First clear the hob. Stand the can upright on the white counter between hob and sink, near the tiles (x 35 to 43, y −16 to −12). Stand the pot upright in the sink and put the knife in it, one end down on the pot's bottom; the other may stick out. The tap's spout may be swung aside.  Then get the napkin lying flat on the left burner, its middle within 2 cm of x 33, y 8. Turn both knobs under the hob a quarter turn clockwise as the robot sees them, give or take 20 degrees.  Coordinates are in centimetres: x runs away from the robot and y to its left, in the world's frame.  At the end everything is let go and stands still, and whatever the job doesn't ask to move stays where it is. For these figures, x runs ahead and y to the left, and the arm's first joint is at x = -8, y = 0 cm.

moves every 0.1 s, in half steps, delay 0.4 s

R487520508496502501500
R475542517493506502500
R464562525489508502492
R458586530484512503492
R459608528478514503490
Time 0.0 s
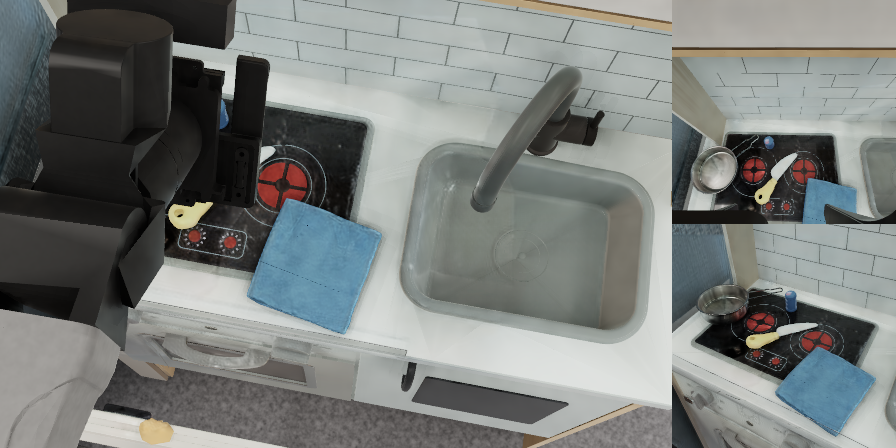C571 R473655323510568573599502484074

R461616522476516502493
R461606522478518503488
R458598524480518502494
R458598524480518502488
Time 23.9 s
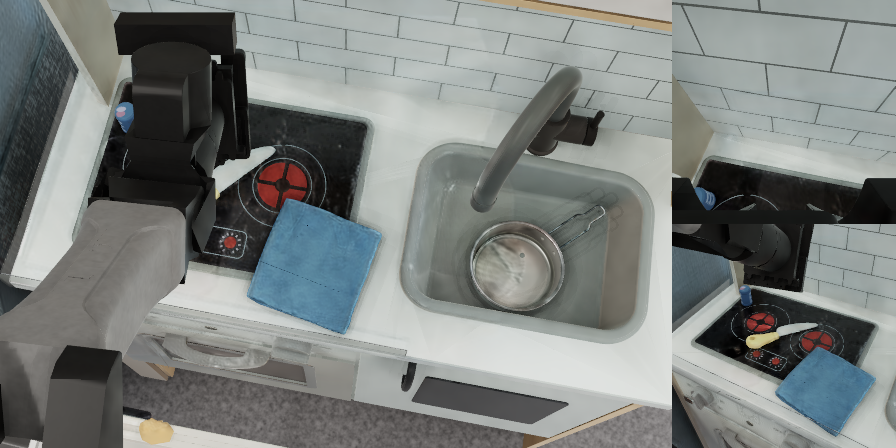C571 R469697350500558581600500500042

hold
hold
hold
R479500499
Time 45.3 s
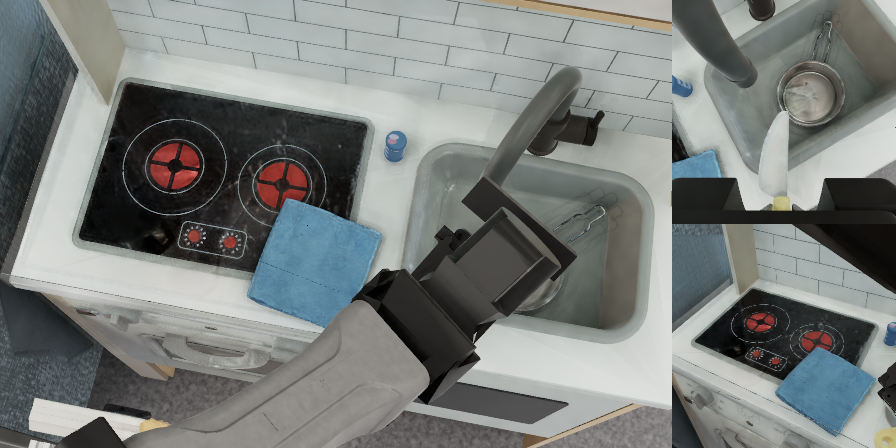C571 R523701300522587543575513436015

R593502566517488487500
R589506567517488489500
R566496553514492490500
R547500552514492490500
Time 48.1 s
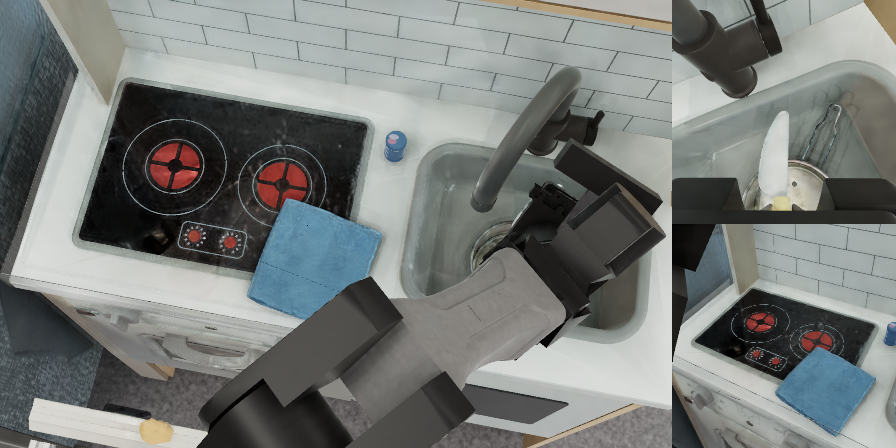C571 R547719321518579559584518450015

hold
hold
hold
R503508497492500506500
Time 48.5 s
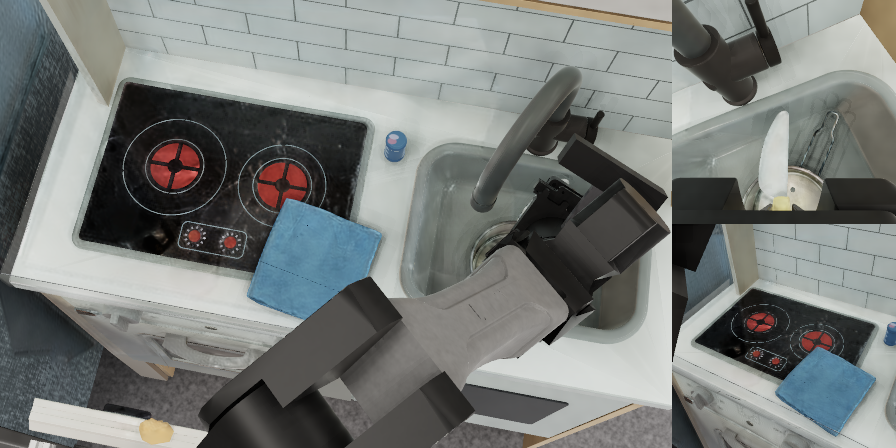C571 R548718322519578560585517450015

R504514495486498510500
R503518492483498511500
R492526487483498511500
R484534480483496511500
R481540476484496509500
R479544476484498509500
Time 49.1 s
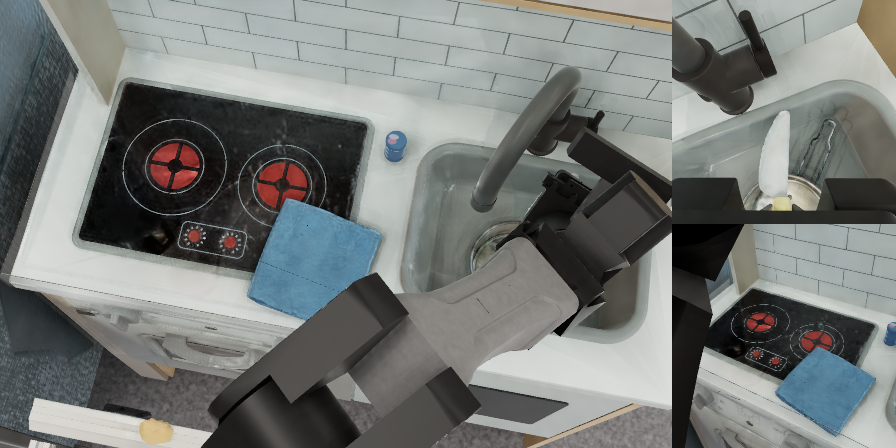C571 R551718324519579559585518450015

R479538476484498509500
R481532476487498508500
R482526479487498506500
R486520480488498504500
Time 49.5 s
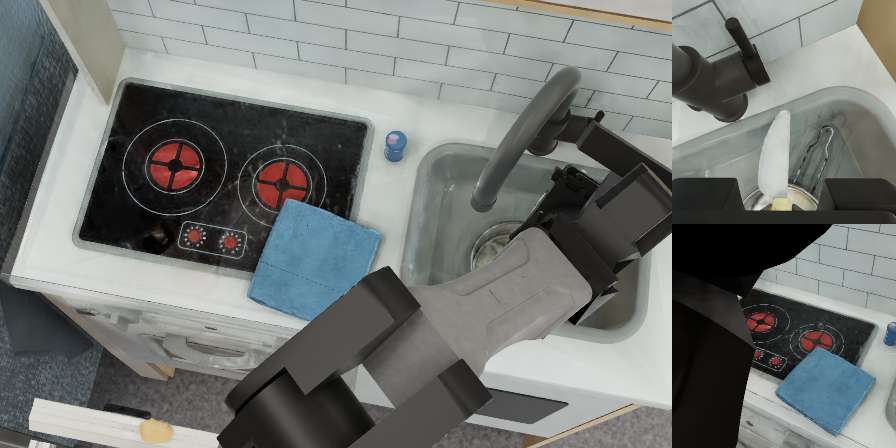C571 R552719324517580558584518450015

R485518482488498504500
R485518482488498504515
R486516485490498503515
R491512489495498502511
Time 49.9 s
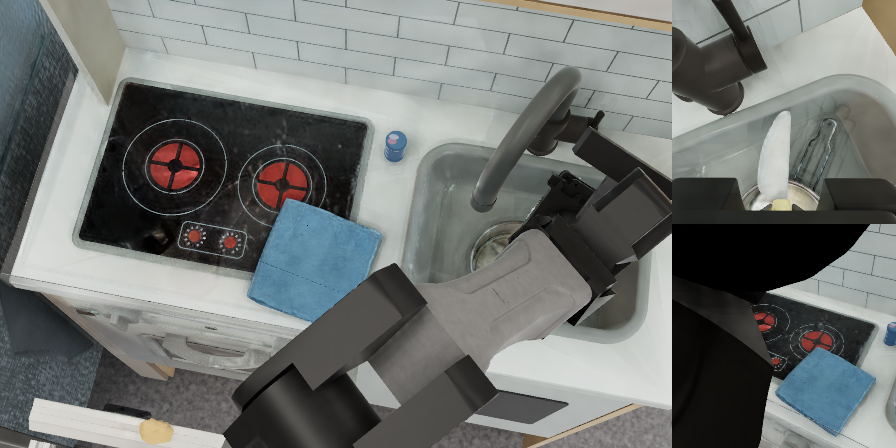C571 R551721323516581557584519449015

R496506492
R498504495
R498504495
R499504496
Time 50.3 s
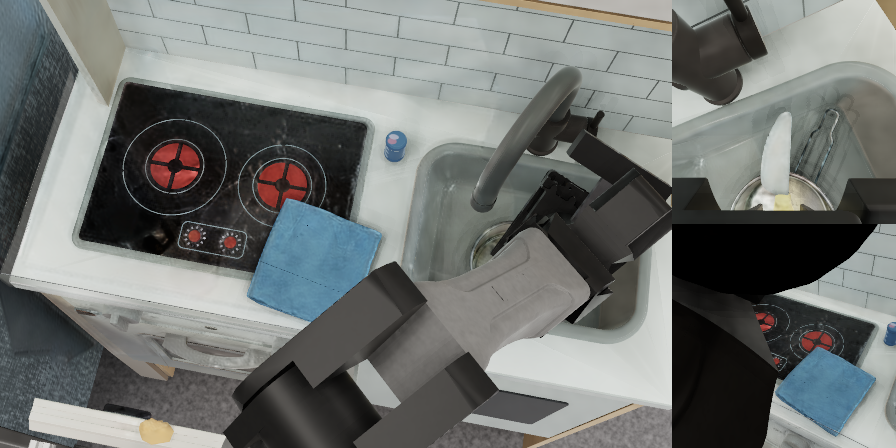C571 R549723322514583554584518449030

R499504497
R499504497
R499504497
R499504497
R499504497
R498502499
R496502499
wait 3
R503496503
R503496503
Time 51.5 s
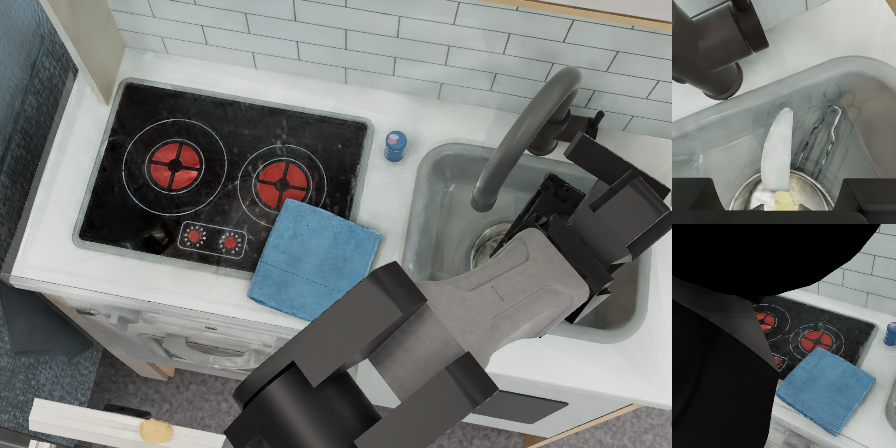C571 R549723321513584553585518450029

R503496503
R503496503
R503496503
R503498503
R503498503
R501498503
R501496503
R501498503
R501498503
R501498503
R503498503
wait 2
R500472494
R497446484
R491424471499496497500
R485404457499494497500
R479392440500490494500
R472398429501486492500
R450418432500484494500
R429434442499482496500
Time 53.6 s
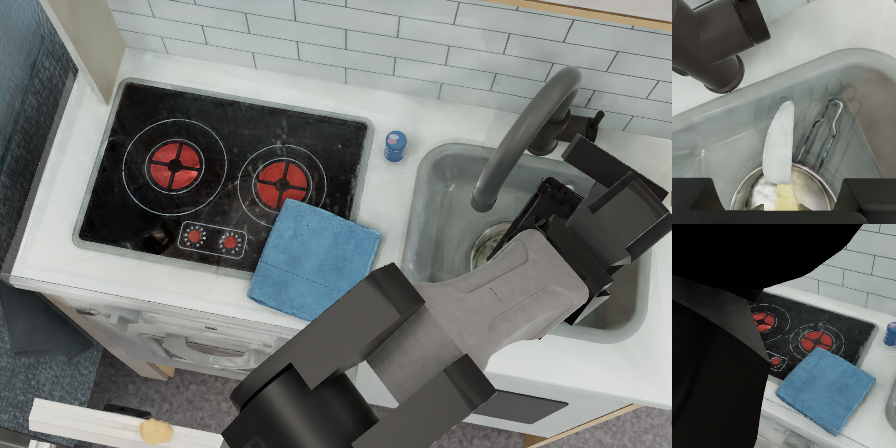C571 R548722320513584552585518450029

R409446462497480497500
R404448477499480496500
R402450496500480494500
R401454506501480492500
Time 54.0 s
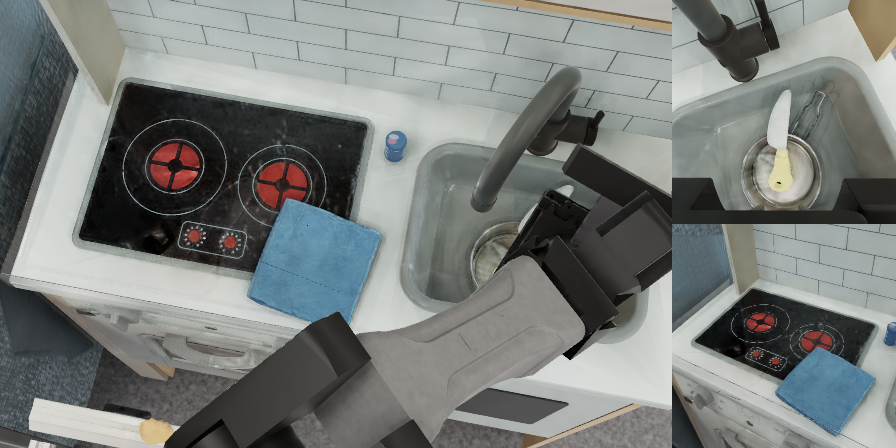C571 R544708310515583554588514454029

R404460509499482491500
R411464507499486489500
R415468507499490489500
R419470508500492487500
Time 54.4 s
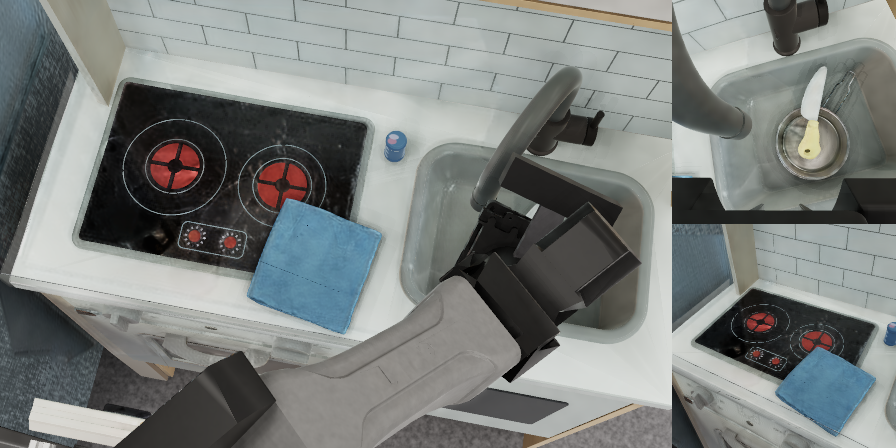C571 R530703308511583555592513462029

R423472514501494485505
R426476517501494485505
R456478510502498488500
R465486509504500489500
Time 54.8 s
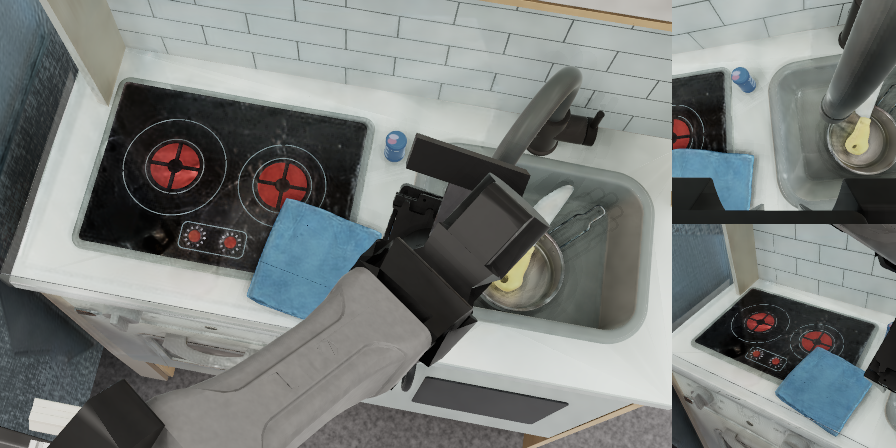C571 R516701310507583555595511471029

R470490508504502489500
R467492510504502489500
R468486512503500491500
R482486511505502491500
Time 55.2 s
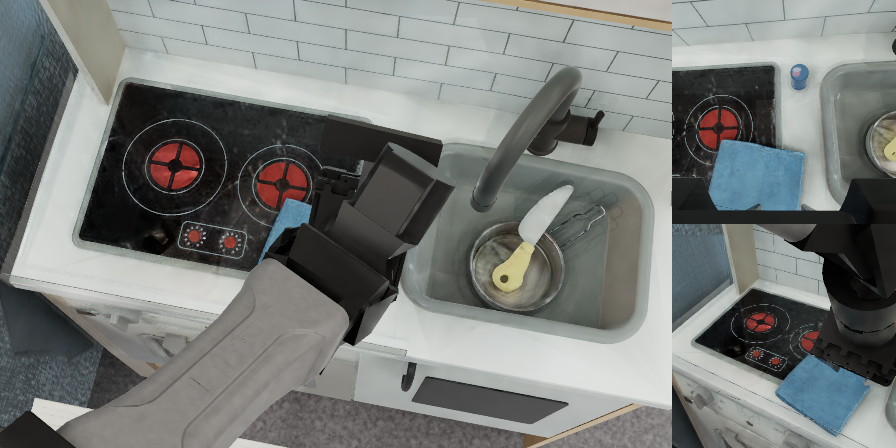C571 R503700313505583555598507479034

R489488507506504489500
R490492503505504491500
R489492502505502491500
R490490505505502491500
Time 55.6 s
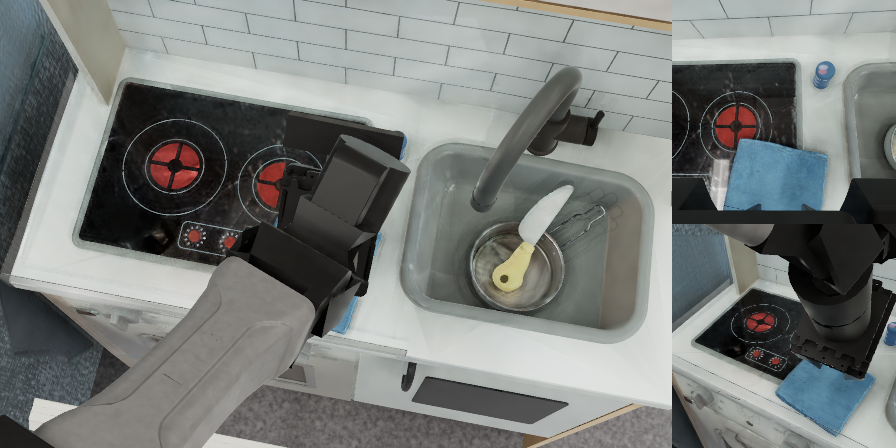C571 R497702315505584554598505482034

R491488507507502492500
R489490507506502494500
R494488504505504493500
R497486501505504493500
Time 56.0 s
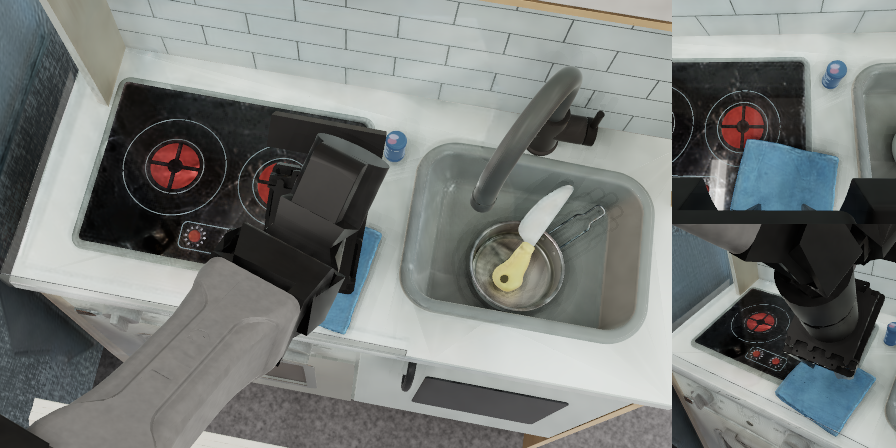C571 R494704315507584554598503483034

R502484501505504493500
R503486499504504495500
R503484499504504495500
R503484497504504495500
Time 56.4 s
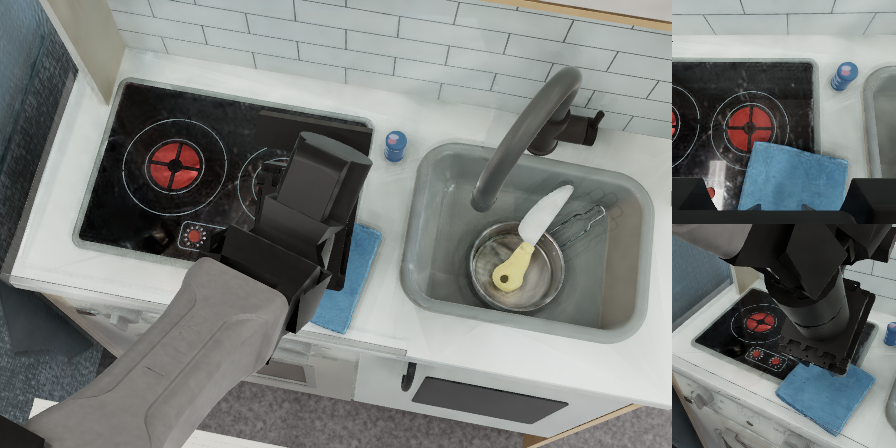C571 R492704317507583555599503484034

R501486498
R500490500
R500496500
hold
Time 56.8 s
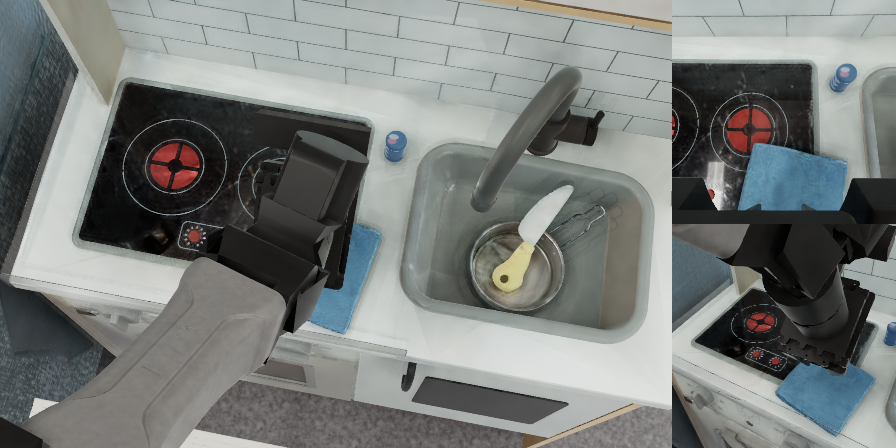C571 R493704316508583555598502483034

hold
hold
hold
hold
